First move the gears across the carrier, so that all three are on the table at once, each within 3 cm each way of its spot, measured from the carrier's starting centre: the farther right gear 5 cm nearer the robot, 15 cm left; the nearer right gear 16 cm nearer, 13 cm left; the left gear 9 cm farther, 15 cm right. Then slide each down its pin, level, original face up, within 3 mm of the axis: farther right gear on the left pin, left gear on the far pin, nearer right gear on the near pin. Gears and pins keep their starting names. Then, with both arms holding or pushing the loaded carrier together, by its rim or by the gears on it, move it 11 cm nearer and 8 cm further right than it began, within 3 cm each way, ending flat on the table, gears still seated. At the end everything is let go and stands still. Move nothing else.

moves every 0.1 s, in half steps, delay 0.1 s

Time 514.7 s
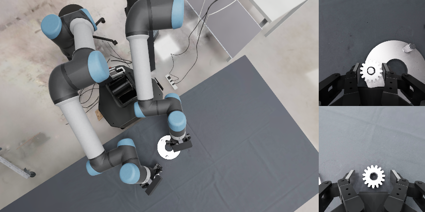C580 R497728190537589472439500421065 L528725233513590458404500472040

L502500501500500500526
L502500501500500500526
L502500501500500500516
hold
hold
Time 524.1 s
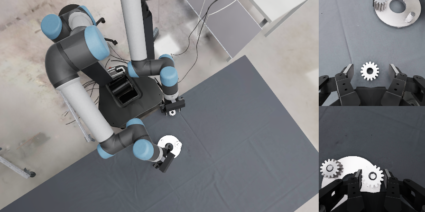C580 R512721216539589475446500416039 L520719280513590457405500470065

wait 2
R500506500
R500514500
R500522500
R499524502
R499518502
R499512502
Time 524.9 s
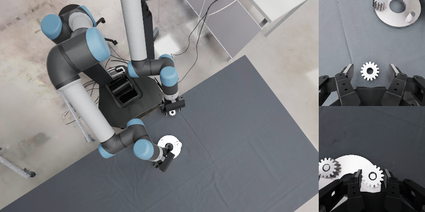C580 R512724216539589475446500416039 L520719280513590457405500470065

R500506500
R500504500
R500502500502498501526
R500500500500498500526
R500500500500500500526
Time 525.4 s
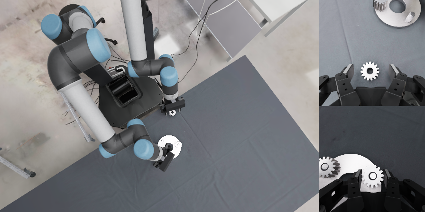C580 R512725216539589475446500416044 L520719280513590457405500470065

R500500500500500500516
hold
hold
hold
hold
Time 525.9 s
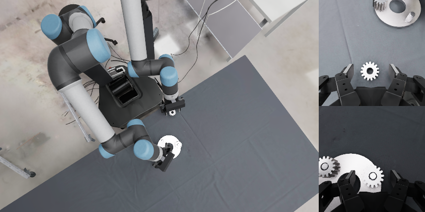C580 R512725216539589476446500416065 L520719280513590457405500470065

R500486500 L500512500
R500474500 L502524501
R488438500 L503540502
R479412499 L504546505
R433414497498490496500 L504540505
R394438498495480492500 L505530503
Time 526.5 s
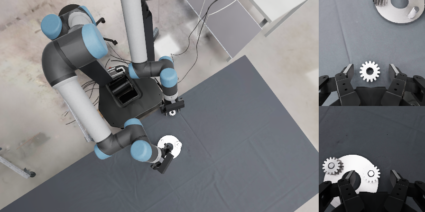C580 R509716216539589476447500415065 L520724280513589457405500470065

R359464497497474491500 L503520502
R356472497495474492500 L503514502
R371482497495478492500 L503508502
R386484500494480494500 L503508502
R422486499496486495500 L503508502
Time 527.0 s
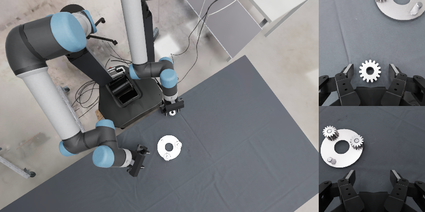C580 R480710215548586482463501407065 L520727280513589457405500470065

R446488498497490498500 L503508502
R478490500 L502506501
R490492501
R499492502
R501494503
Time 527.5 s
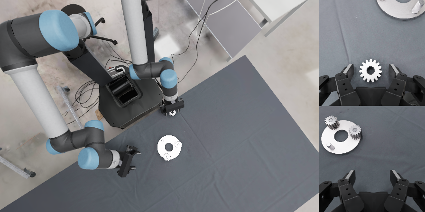C580 R471709215550585483468500405065 L521728280513590457405500470065

R501494503
R501496503
R500496500
R502496501
R502494501
R502496501
R502496501
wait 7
L500500500500500500460
L500500500500500500460
L500500500500500500460
L500500500500500500471
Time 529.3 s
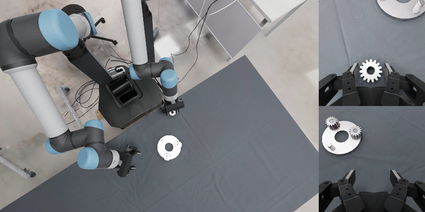C580 R471708215550585483468500405065 L521728280513590457405500470044

L500500500501500498479
L500500500501500498479
L500500500500500500479
hold
hold
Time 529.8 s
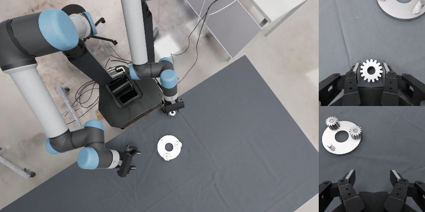C580 R472708215550585483468500405065 L521727280513590457405500470040

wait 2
L499488502
L500474500
L497440493
L495414485
L479416441500504500490
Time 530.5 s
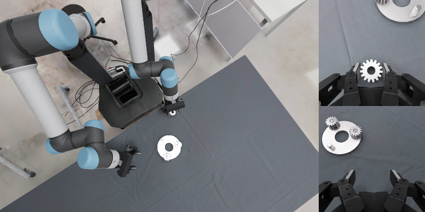C580 R472708215550585483468500405065 L521722280513590458405500470040

L464436401498508499490
L448468366498512499490
L447490365498512499490
L447504368500512500490
L450506375500512500490
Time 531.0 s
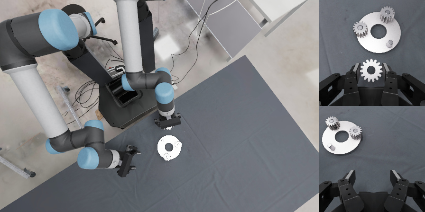C580 R472708215550585483468500405065 L513713256511590457403500476040

L461512403500508500490
L470518428
L482520465
L489516483
L494510498
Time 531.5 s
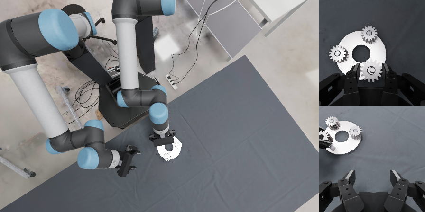C580 R472708215550585483468500405065 L506716239509590456402500480040

L496504499
L496500499
L496500499
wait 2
L497502498
L497504498
L498506499
L498504499
